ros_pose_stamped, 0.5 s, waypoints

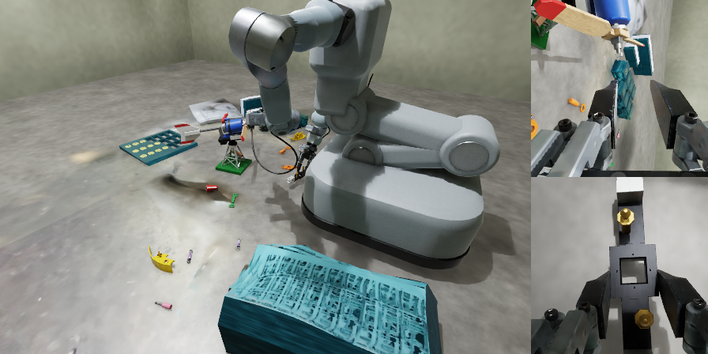R 139 -36 43, 11 48 -87, 97 -23 0, 36. L 289 124 350, 66 -66 -36, 19 -31 93, 26. Camera -277 1069 770, 41 -73 -54, -87 -49 1
right_pose: {position: {x: 0.1392, y: -0.0363, z: 0.0429}, orientation: {x: -0.757, y: -0.602, z: -0.199, w: 0.156}}
right_gripper: {position: 0.0360}
left_pose: {position: {x: 0.2887, y: 0.1239, z: 0.3501}, orientation: {x: 0.774, y: 0.281, z: 0.243, w: 0.513}}
left_gripper: {position: 0.0259}

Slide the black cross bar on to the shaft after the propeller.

right_pose: {position: {x: 0.1652, y: -0.0109, z: 0.1121}, orientation: {x: -0.550, y: -0.796, z: -0.222, w: 0.127}}
right_gripper: {position: 0.0000}
left_pose: {position: {x: 0.2889, y: 0.1240, z: 0.3502}, orientation: {x: 0.774, y: 0.281, z: 0.243, w: 0.513}}
left_gripper: {position: 0.0263}
